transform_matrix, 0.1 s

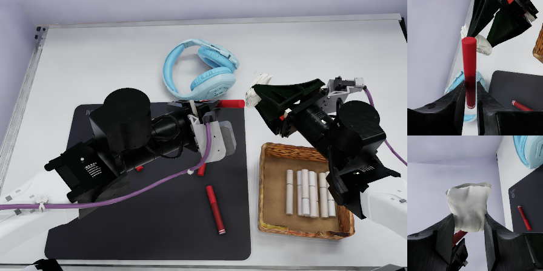R 353 -98 224, 83 56 -8, -8 -3 -100, 37. L 305 -14 258, 52 -83 -20, -67 -25 -70, 13. Camera 10 -17 737, 44 5 -89, 2 -100 -4
right matrix: 0.557 -0.080 0.827 0.353 -0.830 -0.027 0.557 -0.098 -0.022 -0.996 -0.082 0.224; gripper: 0.037
left matrix: -0.523 -0.672 0.524 0.305 -0.501 -0.255 -0.827 -0.014 0.690 -0.695 -0.203 0.258; gripper: 0.013

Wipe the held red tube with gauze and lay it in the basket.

right matrix: 0.306 -0.067 0.950 0.433 -0.952 -0.015 0.306 -0.185 -0.006 -0.998 -0.068 0.230; gripper: 0.000
left matrix: -0.039 -0.886 0.463 0.284 -0.471 -0.392 -0.790 -0.070 0.881 -0.249 -0.402 0.224; gripper: 0.000
